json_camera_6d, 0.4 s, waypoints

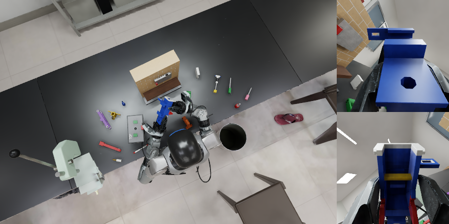R -3 -31 990, -83 -10 -55, -45 -46 76, 46. L -23 15 1003, 32 -88 -34, 46 46 -76, 41. Camera 1189, -1 -22 -98
{"right": {"position": [-0.003, -0.031, 0.990], "rotation": [0.334, -0.881, -0.336, -0.452, -0.462, 0.763], "gripper": 0.046}, "left": {"position": [-0.023, 0.015, 1.003], "rotation": [-0.831, -0.082, -0.551, 0.459, 0.459, -0.761], "gripper": 0.041}}

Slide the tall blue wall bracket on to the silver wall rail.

{"right": {"position": [-0.003, -0.031, 0.987], "rotation": [0.334, -0.883, -0.329, -0.458, -0.457, 0.762], "gripper": 0.029}, "left": {"position": [-0.024, 0.015, 1.003], "rotation": [-0.831, -0.080, -0.550, 0.460, 0.456, -0.762], "gripper": 0.029}}
